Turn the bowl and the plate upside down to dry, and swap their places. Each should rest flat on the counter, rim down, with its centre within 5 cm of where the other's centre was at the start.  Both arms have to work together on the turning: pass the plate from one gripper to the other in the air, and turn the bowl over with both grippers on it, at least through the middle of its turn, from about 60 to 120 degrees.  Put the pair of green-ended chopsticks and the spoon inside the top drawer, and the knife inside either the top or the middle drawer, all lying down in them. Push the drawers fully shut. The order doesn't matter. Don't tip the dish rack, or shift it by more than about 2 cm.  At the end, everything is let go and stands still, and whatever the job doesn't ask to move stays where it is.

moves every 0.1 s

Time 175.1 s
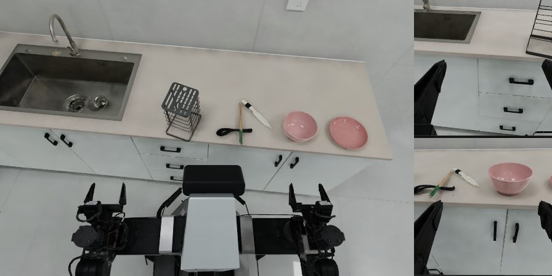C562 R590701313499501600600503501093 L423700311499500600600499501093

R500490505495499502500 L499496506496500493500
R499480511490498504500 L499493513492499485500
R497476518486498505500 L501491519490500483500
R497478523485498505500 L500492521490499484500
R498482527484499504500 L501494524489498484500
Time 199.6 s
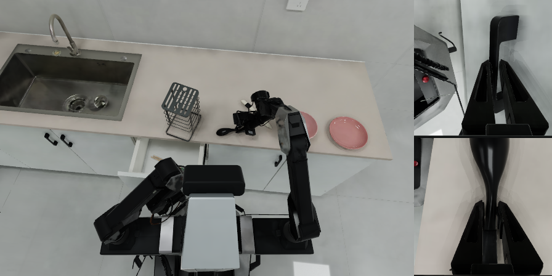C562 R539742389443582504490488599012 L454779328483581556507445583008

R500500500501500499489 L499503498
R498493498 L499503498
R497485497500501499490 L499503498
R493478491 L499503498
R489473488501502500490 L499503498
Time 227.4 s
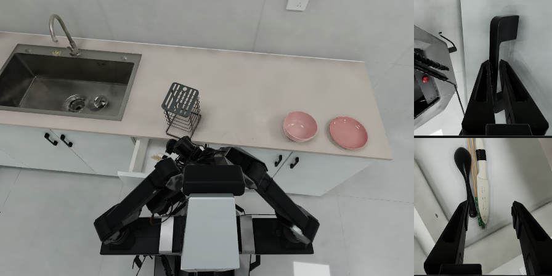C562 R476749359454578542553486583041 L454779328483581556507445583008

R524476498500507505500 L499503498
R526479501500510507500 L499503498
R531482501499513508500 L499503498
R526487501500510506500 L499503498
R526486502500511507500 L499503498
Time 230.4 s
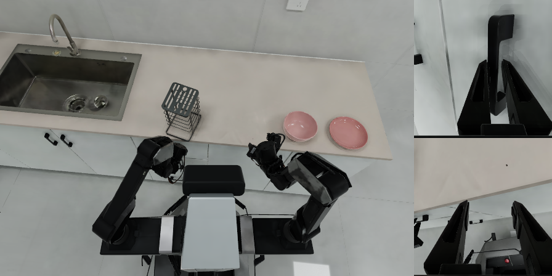C562 R557727362487560579587545480041 L459780381480566573507427568018

R526495500500511506500 L499501505501500499512
R526494501500511506500 L500493497
R532494500500514509500 L501488490
R526495500500511507500 L502489491
R526496499500511506500 L504489486
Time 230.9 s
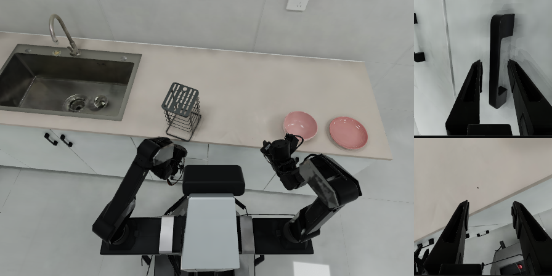C562 R570726363497560580576554463041 L459777378481566573506427568025

R532496500500514509500 L504486481
R526497500500511507500 L504488485
R527496499500511506500 L504486484
R532497499499514508500 L504482478
R526496500500511507500 L505485482
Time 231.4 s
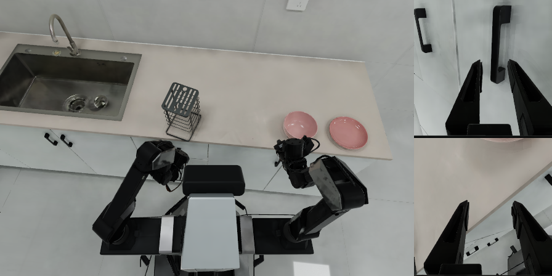C562 R585725363507562578560560447041 L461770369481565573505426567025

R526496501501511507500 L503493492
R532496501501514509500 L500498499
R526497500500511506500
R526496501500512506500
R531497501500514508500
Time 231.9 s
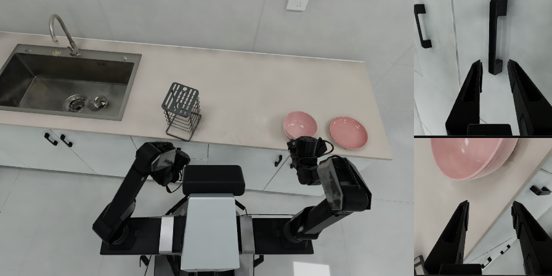C562 R597725363515564575541565436041 L462769368482565574506426567025

R526496501501511506500
R527497500501512506500
R532498500500514509500
R525498501500511506500
R526498501501511506500
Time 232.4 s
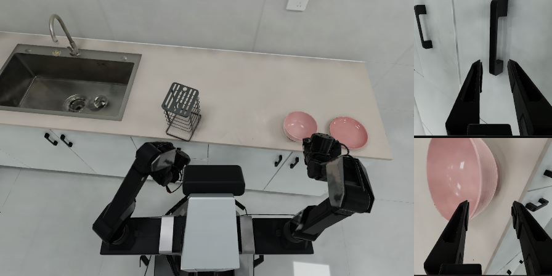C562 R611724364523566571520569430041 L462769368482565574506426567025

R531501500500514508500
R527501500499512506500
R526501501500511506500
R531502501500514509500
R526502500499511507500
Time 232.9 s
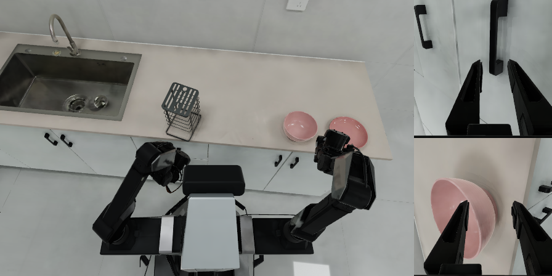C562 R625725364530570565496569427041 L461769368482565573506426567025

R526502501499511506500
R532503501500514508500
R526502501500511506500
R524503500500510506500
R524503500500511507500
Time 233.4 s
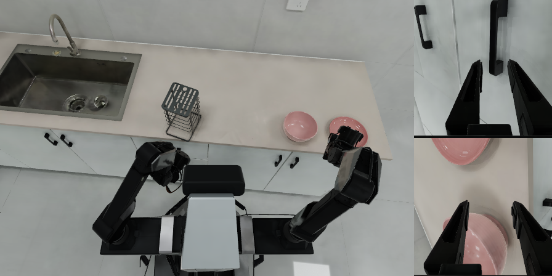C562 R637726364534574558475566429041 L461769368481565573506426567025

R526503500500511506500
R515502501500506504500
R512502501500505503500
R512502500500506504500
R513502500500506504500
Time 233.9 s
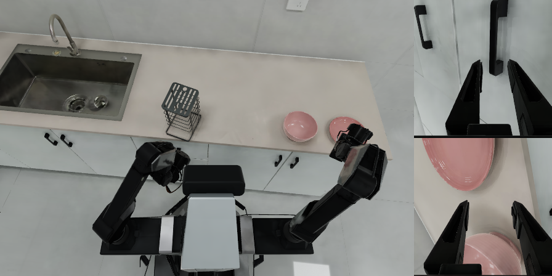C562 R645726364535577553463564432041 L461769368481565573506426567025

R511501500500505503500
R508501501500504503500
R508501501500504502500
R508501500501503502500
R508502500501503503500
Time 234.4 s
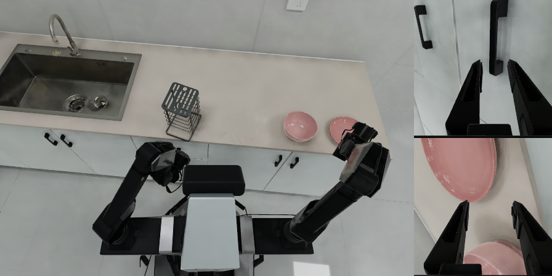C562 R649727365536578551457562435041 L461769368481565573506426567025

R506501500500503502500
R503501500
R500500500
hold
hold
R506513506500501501477
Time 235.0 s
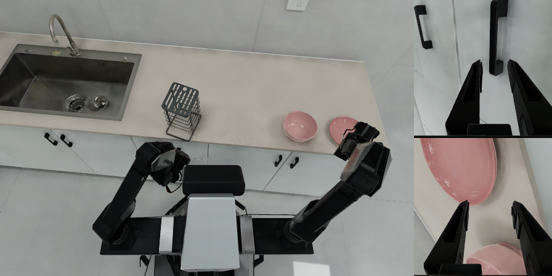C562 R651728365536579550455562435036 L461769368481565573506426567025

R512525511501502501477
R509523508500501501486
R507521506
R508519509
R509520510
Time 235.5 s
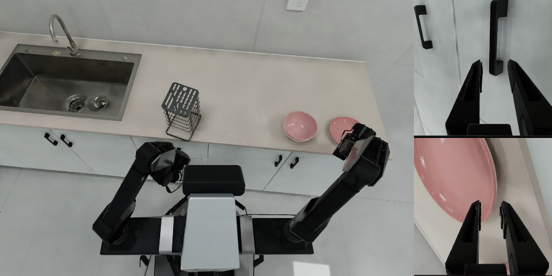C562 R655737369536579550454562436018 L461769368481565573506426567025

R507519509
R507514508
R506512507
R504507505500500500483
R501503502500500500483
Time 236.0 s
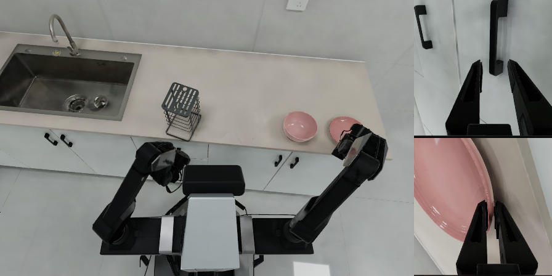C562 R657743372536579549454561436006 L461769368481565573506426567025

R500500501501500500495
R500500501501500500495
R500499501501500500495
R499490500
R498481498
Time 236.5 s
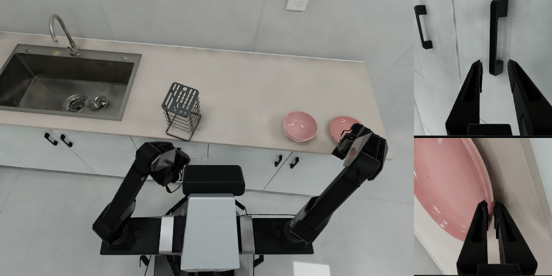C562 R657742372536580549453560435006 L461769368481565573506426567025

R495471494
R496461495
R499469499503500498495
R501482502503500498495
R500494502
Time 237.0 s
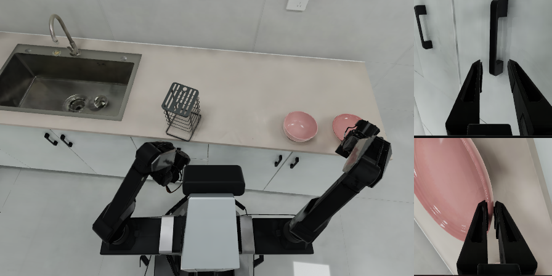C562 R656733369536580549453560435006 L461769368481565573506426567025

R501497502
R501497502
R501496502
R501497501
R501497501
R501497502
R500497502
R500497502
R501497502
R501497502
R482485503502495500495
R462474504502490500496
R456468506503488499495
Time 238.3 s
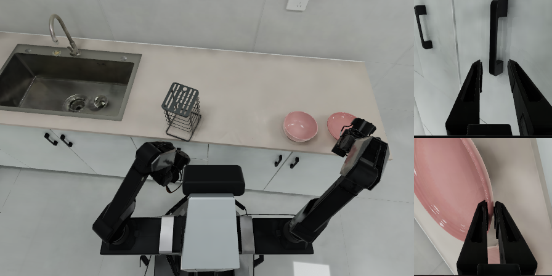C562 R647729370531580551457559432006 L461769368481565573506426567025

R461471506503488498495
R466476505502489499495
R465478504502490499496
R464480504502490499496
R463480505503489500496
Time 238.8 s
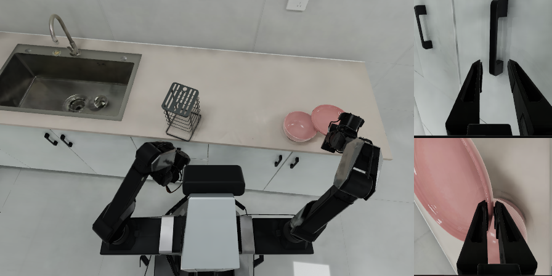C562 R630720371522580556470560426006 L461769368481565573506426567025

R463483504503489500496
R462485504502489499496
R461486503502489499496
R461488504502489500495
R461490503502489500496
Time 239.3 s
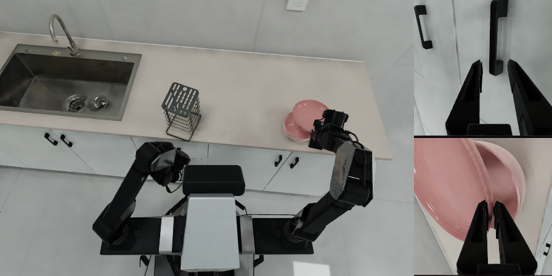C562 R612715373512579560484561422006 L461769368481565573506426567025

R461492503502489500496
R461495503502489500496
R461497503502490500495
R461498503502490500496
R461500504502489500496
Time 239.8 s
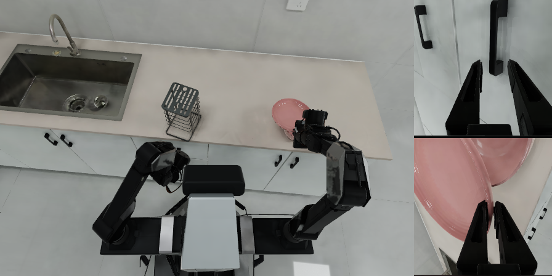C562 R593715373501579561499561421006 L461769368481565573506426567025

R462502504502489501496
R462504504502490501496
R462508503501490500496
R462511503501490500496
R463512503501490501496
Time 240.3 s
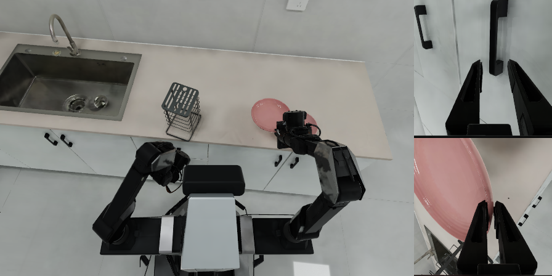C562 R575718375490578562512563423006 L461769368481565573506426567025

R464514503501490501496
R464515503501490500496
R464516502500490500496
R465519502500490501496
R467522502500491501496
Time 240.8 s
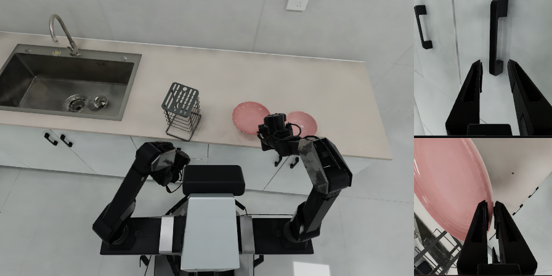C562 R559726376480577561524564427006 L461769368481565573506426567025

R472522501500492500496
R478521500500494500496
R484518501500496501496
R487517501500496501496
R490514501501497500496
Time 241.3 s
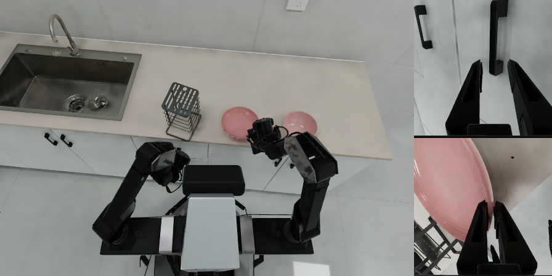C562 R550735376475577558529563428006 L461769368481565573506426567025

R493508500
R496506500
R498505501
R498506501
R498507500
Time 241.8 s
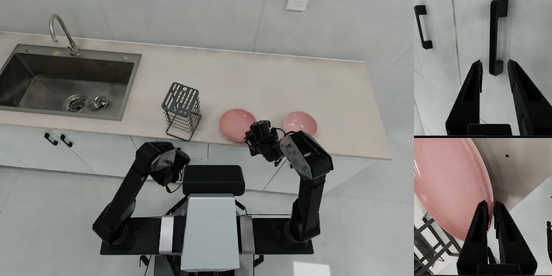C562 R549739376475577558530563429006 L461769368481565573506426567025

R498507500
R499507501
R499504501
R499501501500499501514
R499498501501499501514
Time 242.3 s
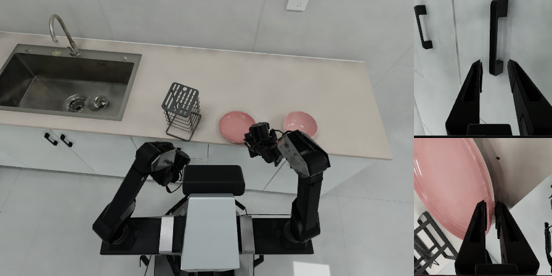C562 R549742376475578558531563429012 L461769368481565573506426567025

R499498501501499501510
hold
hold
hold
hold
hold
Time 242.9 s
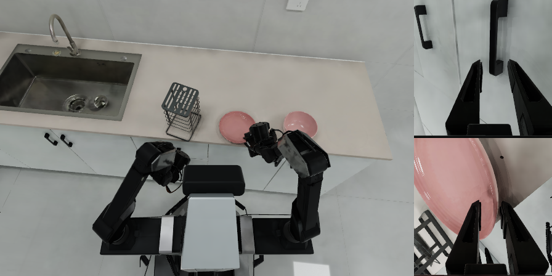C562 R548742376474577558531564429018 L461769368481565573506426567025

hold
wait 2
R503490493 L505483498500507502511
R506480487 L511464496500515504511
R513473485499501503513 L514452496502518503506
R519471486498502506513 L515452495502518503500
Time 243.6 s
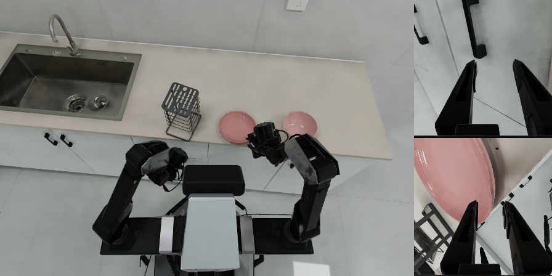C562 R552736371472578556529563428026 L465757367492565576524427564035

R529476490496504508507 L514458493501517503500
R534480493495505511500 L514461494501516503500
R528487497497505508500 L509472496501511502500
R529490498496505508509 L509474496501511501500
R532492496494504512509 L511472496500514503500
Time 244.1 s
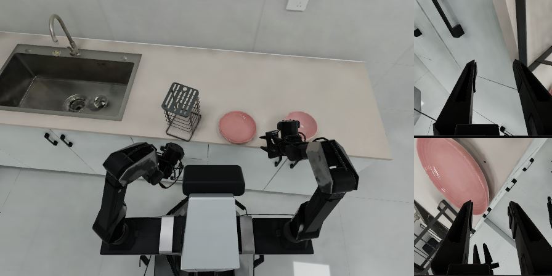C562 R565729368461577550515559421035 L470742364507565576544430556035

R534492499494505510505 L510473497501511502500
R534492501495506510500 L511470499502511501500
R535491499494505512500 L511471496501514502500
R534494499494505510500 L509474497501511502500
R534495500493506510500 L510472498501511501500
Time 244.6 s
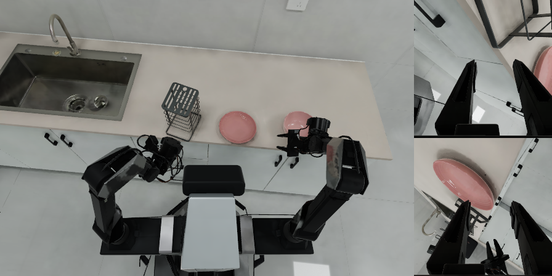C562 R581725367450573546499552415038 L475729362520565573558432544035

R535495499492505512500 L511472497501513502500
R534496500493505511500 L509475498501511502500
R534496500493506511500 L509474498501511502500
R535496498492505512500 L510474498501513503500
R533497499493505511500 L508475499501511501500
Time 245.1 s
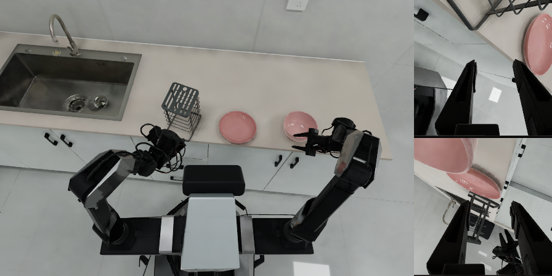C562 R596722366438567541484540410038 L479718361533567567571436530035

R533497499493505511500 L508475499501511501500
R535496498492505513500 L509475497501513503500
R533497500493505511500 L509477498501511502500
R533498500492505511500 L509477498501511501500
R534496498492504513500 L510476497501513503500
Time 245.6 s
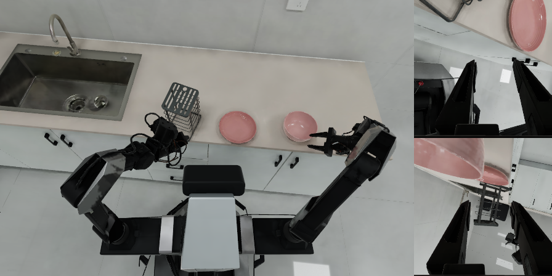C562 R611718364428558538472526407038 L484708359543568559579440513035

R530498499493504511500 L508479498501510502500
R517503501496503505500 L509477498501512502500
R504503501 L511475496501516503500
L513471497501517503500
L513472497501517504500
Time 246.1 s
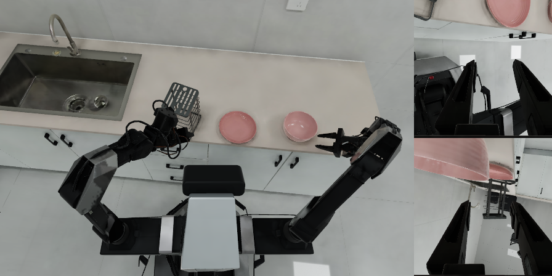C562 R618719364426555538467519408038 L489695356553571547583445490035

L513474497501517504500
L513477497500517503500
L508485499500510502500
L507488500501508502500
L508488497500511503500
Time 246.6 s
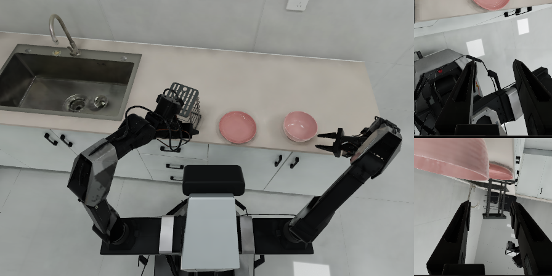C562 R617719364426555538467519407038 L494687354558574534581450470035

L509487498500511502500
L506491499500506501500
L505494499500505501500
L505494498500506501500
L506494499500506501500
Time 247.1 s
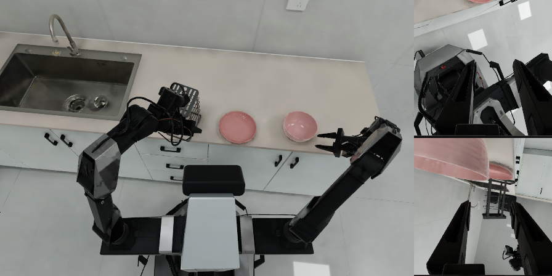C562 R617719364426555538467519407038 L496683353560575527578452460035

L506494498500506501500
L506494498500506501500
L505494498500506501500
L504496499501504501500
L503498499
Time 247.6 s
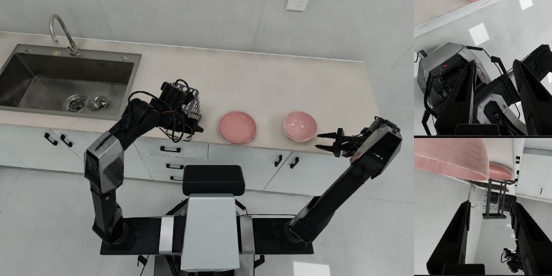C562 R617719364426555538467519407038 L498680353561576522576454454035

L502500498
L502500499
hold
hold
hold
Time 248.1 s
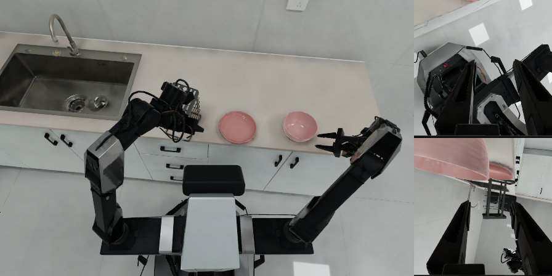C562 R617719364426555538467519407038 L498680353561576522575454453035

hold
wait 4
R488505507500500500493
R476511514500500500493
R474510512500499501495
R475511510
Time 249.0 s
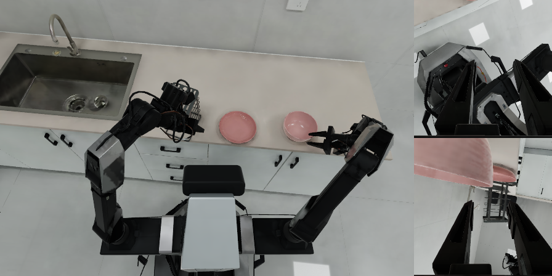C562 R610722369426555538467519408032 L498680353561576522575454453035

R476514512
R476516510
R480516508
R486515506
R489515505
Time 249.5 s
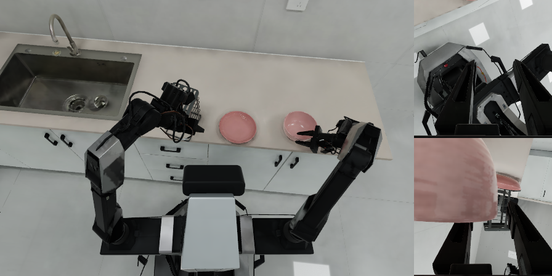C562 R601729374426555538467520408031 L498680353561576522575454453035

R493510502499499500469
R497505500499499500469
R500503500499500500484
R500503499499500501494
R500503499499500501494
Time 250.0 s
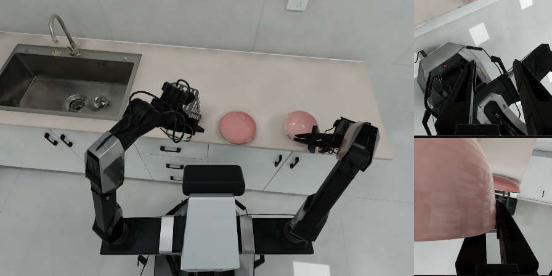C562 R600730374426555538468520407007 L498680353561576522575454453035

R500503499499501500494
R500494497
R500484496
R500473493
R501466492
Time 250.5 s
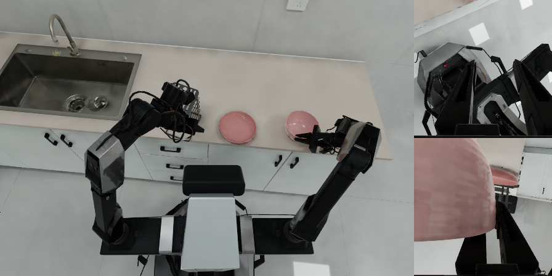C562 R599724371425555536467517407007 L498680353561576522575454453035

R501477495
R502490499
R502498501
hold
hold
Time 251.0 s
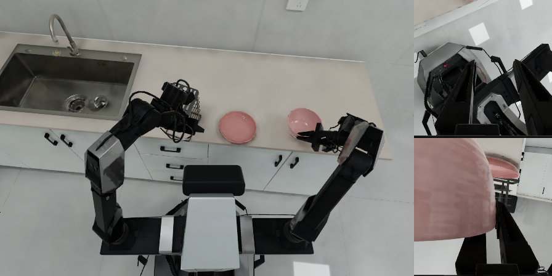C562 R599720371425555537467519407007 L498680353561576522575454453035

hold
hold
R487498494499496497494 L501502500
R473496488498493493494 L502503501
R464492485498491491494 L503504501
R464490485499491490494 L504504501
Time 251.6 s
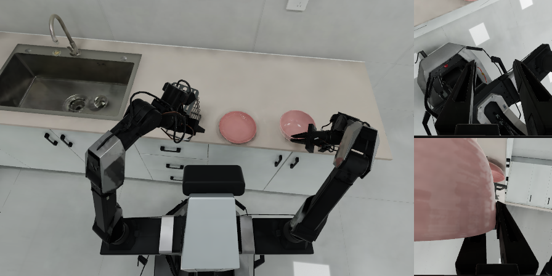C562 R590719366428564529477518404007 L499681353561576522575454453035

R465490485500491490494 L504505501
R465490485500492491494 L504505501
R465490484501492490494 L503505502
R465490484502492490494 L503505502
R465490484502492490494 L504505502
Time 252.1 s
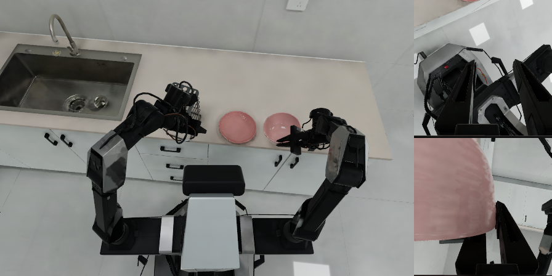C562 R574716359438576519492519402007 L500683353561576522575454453035

R465490484503492490494 L504505501
R464490484505492490494 L504505501
R464489484505493490494 L503504501
R464489484507493491494 L503504501
R464489484508493491494 L504504502
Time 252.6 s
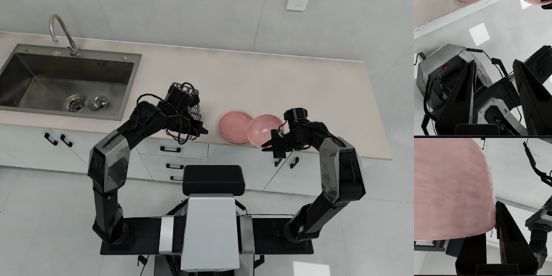C562 R558713351451585519507525403007 L502685354561577522575454453035

R465489483508493492494 L504505502
R464488484509494493494 L504505502
R464488485511495494494 L503505501
R465488485511494495494 L503505501
R466488485512494497494 L504505501
